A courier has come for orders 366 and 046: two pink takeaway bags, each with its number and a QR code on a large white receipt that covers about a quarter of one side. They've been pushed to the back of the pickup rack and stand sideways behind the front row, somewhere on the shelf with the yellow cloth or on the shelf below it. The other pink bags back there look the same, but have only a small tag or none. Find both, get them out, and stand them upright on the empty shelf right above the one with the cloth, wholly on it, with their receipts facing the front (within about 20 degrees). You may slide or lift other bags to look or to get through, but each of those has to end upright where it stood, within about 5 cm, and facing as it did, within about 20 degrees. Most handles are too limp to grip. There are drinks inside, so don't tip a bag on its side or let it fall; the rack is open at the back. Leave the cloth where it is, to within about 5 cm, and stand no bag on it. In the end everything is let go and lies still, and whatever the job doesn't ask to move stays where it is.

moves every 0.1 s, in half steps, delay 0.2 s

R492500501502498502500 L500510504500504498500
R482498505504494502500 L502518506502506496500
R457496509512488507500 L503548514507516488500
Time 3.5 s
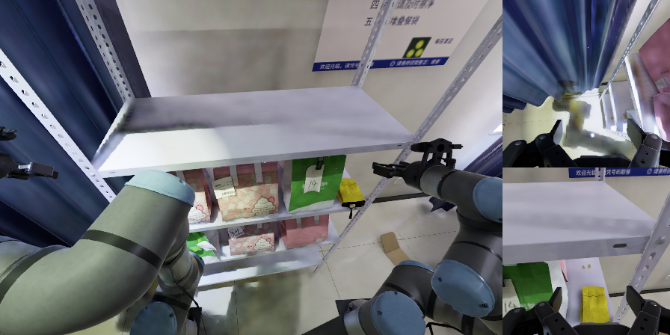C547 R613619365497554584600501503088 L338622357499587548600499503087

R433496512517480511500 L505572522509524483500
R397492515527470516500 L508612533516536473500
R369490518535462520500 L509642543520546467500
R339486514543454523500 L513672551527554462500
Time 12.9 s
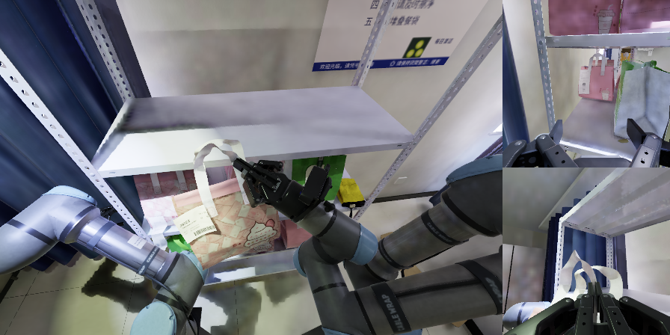C547 R490573327417468546549498587006 L347724383591517538538500408087

R443294484500488500494
R441300490498490500494
R440320504498496500494
R437338514498500500494
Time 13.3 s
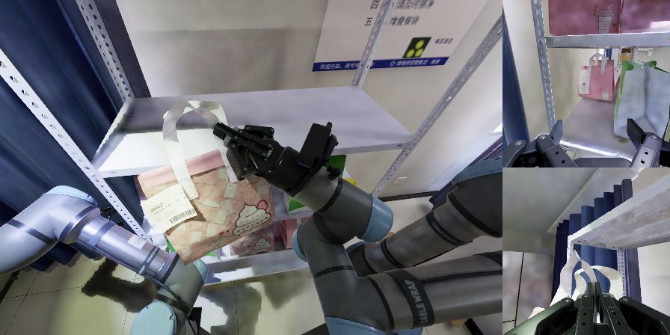C547 R483548325415468541543499590006 L347724383591517538538500408087

R438368532500506500494
R437394546500510500494
R431426570500516500494
R426450591500518500494
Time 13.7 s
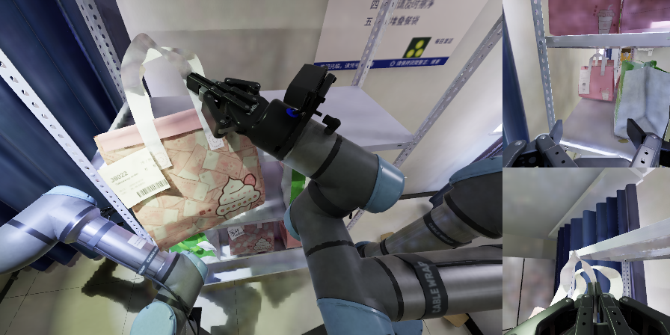C547 R476529327415468541544499590006 L347724383591517538538500408087

R420472615500522500494
R415488635502524500494
R416498649502522500494
R418502657502522502494
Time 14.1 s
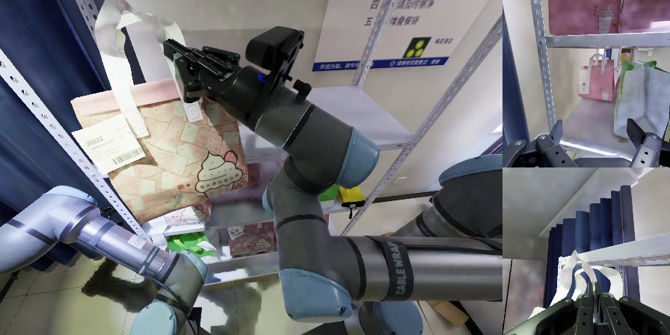C547 R467523338418468548551499586006 L347724383591517538538500408087

R423504663502520504494
R427506666502518504494
R436510660500514504494
R442512657500512504494
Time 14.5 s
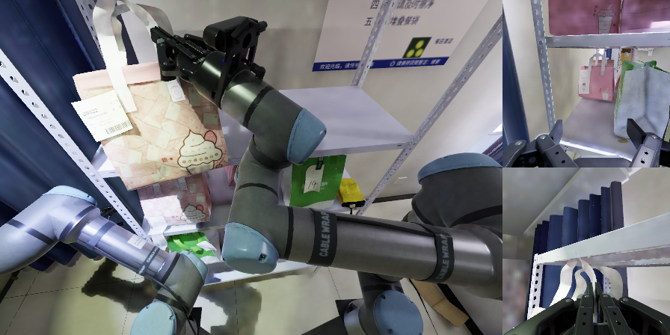C547 R457523356423467555559498581006 L347724383591517538538500408087

R448512647500508502494
R453512641498508502494
R458512628498506500494
R463512616
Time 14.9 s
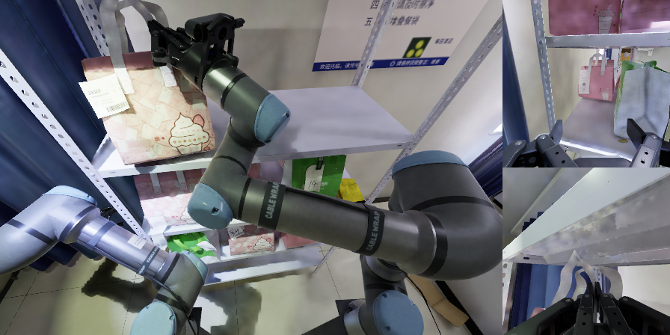C547 R450524375427466559563499578006 L347724383591517538538500408087

R470516592498504498494
R475522571
R483524549
R488526531
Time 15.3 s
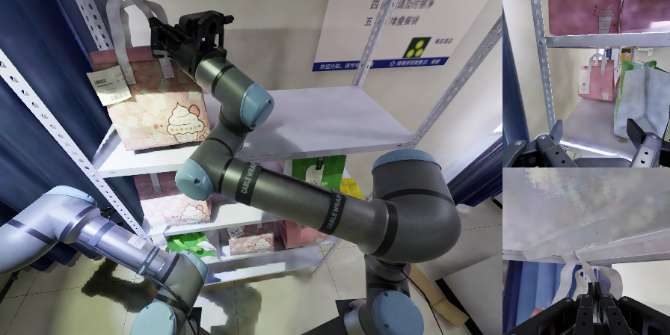C547 R446526388428466560564500577006 L347724383591517538538500408087

R493520520
R493518512
R493514508498500498522
R494512506498500498522
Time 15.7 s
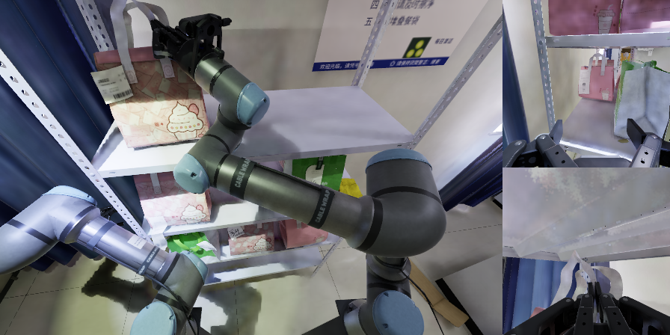C547 R445528391428466561564500576006 L347724383591517538538500408087

R496510506498500498522
R496510506498500498522
R496508504500500500512
R498506504
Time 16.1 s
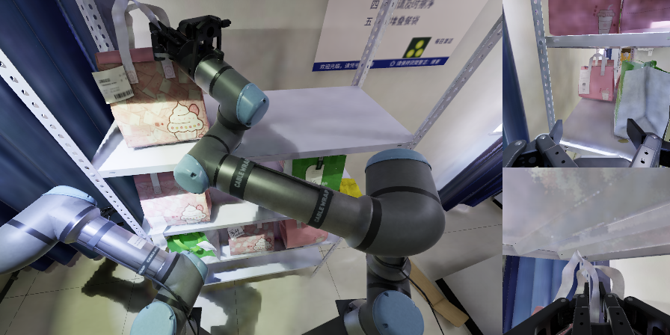C547 R445528391428467561564500576028 L347724383591517538538500408087

R498506504
R498506504
R496506504
R496504502
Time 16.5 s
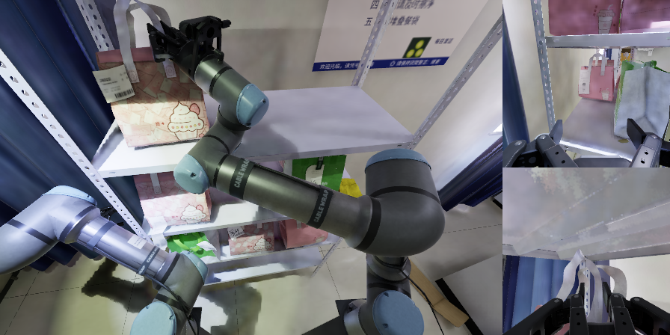C547 R445528391428467561565500576028 L347724383591517538538500408087

R498504502
hold
hold
hold
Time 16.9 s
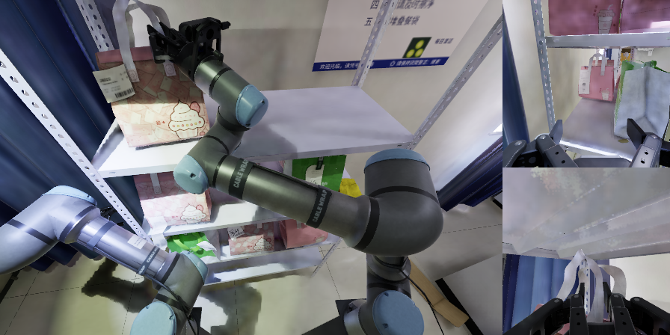C547 R445529391428467561565500576028 L347724383591517538538500408087

R507500492
R515500487
R534500468
R553498453
R570498434
R581502421500502500500
R589524399498504500500
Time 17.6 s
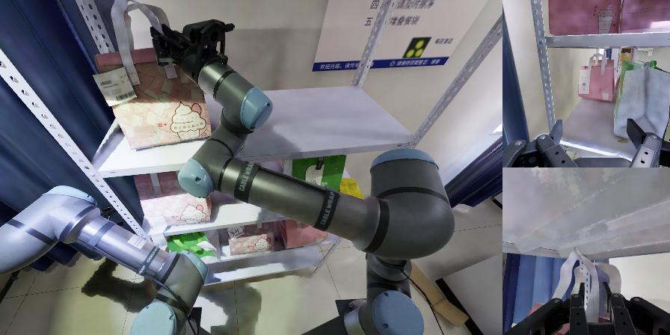C547 R449530388428467561564500576028 L347724383591517538538500408087

R594548384496508500500
R594582372492510499500
R593610368488512499500
R590636372486514499500
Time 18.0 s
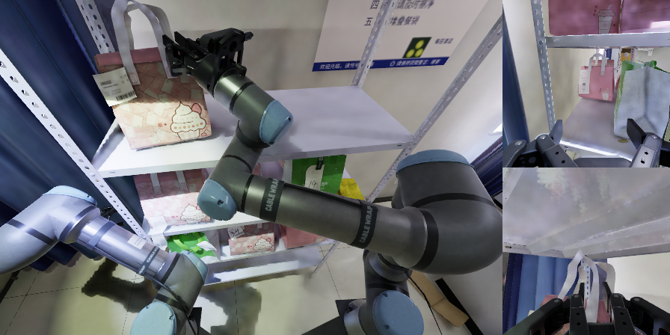C547 R459534376429468563566500575028 L347724383591517538538500408087

R588654377484514501500
R584668385482514501500
R581676393480514501500
R580684403480514501500
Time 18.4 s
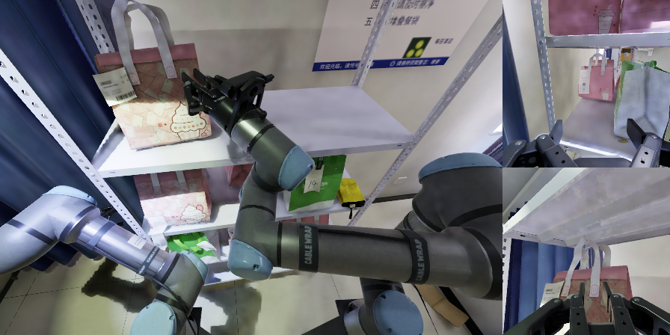C547 R469550360433472568570504571028 L347724383591517538538500408087

R580688411478514501500
R579692423478514499500
R580696433478514499500
R579696455480516497538
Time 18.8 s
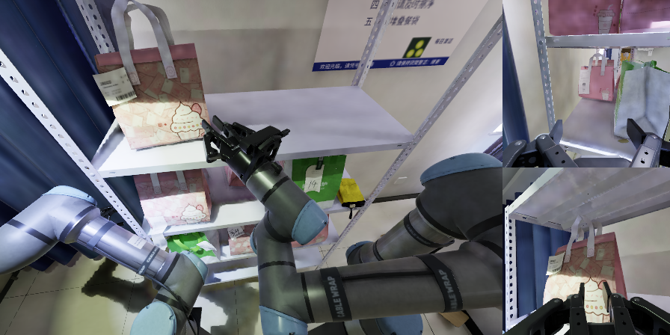C547 R478573348437478574574510566028 L347724383591517538538500408087

R580696473480516495538
R578684507484516493538
R574676535487516491538
R571660575491518489525
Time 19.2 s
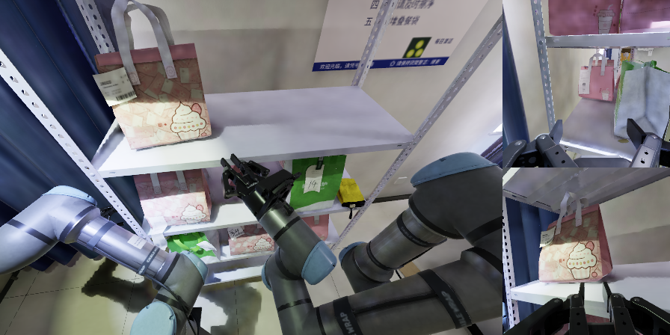C547 R488597343441486580579514560040 L347724383591517538538500408087

R571650609493518488511
R569634639493518486500
R568624659495518484500
R562606660495516484500
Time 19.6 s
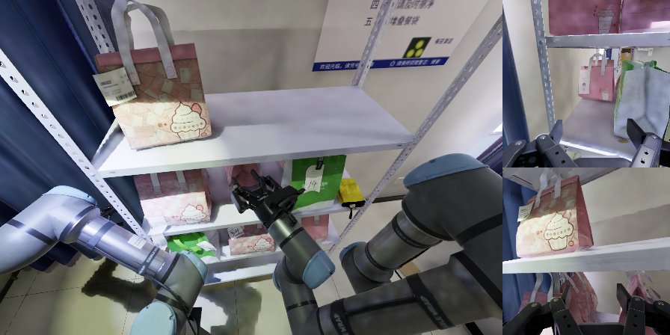C547 R496616353447492584583513554066 L347724383591517538538500408087

R558594658495514484500
R549576639495512488500
R542562621495510490500
R530544592497508492500
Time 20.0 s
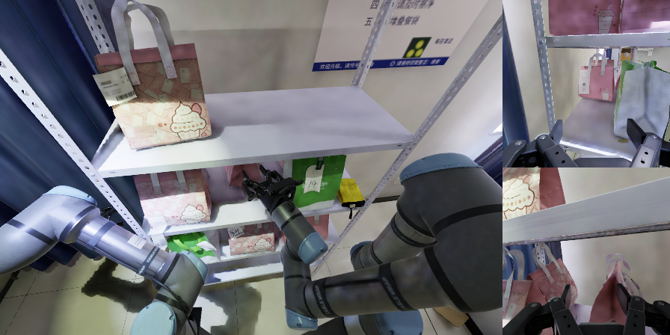C547 R503629372452497588587508548066 L347724383591517538538500408087

R522532568496506494500
R513520543
R508510525
R503504514
